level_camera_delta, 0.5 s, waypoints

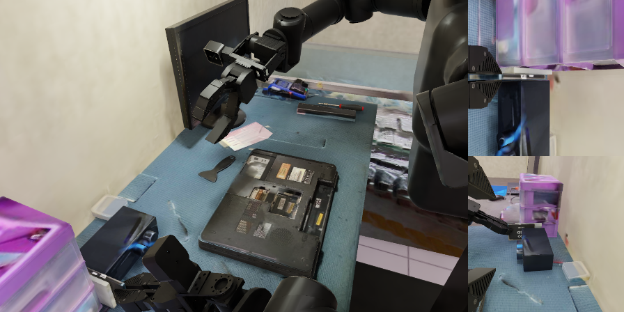R -69 395 649, -56 49 -67, 22 87 45, 90. L -193 555 369, -80 50 34, 39 0 92, 7. Camera 604, 0 58 82, 100 0 0

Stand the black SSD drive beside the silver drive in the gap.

R500500500500500500499 L496501502500500500493
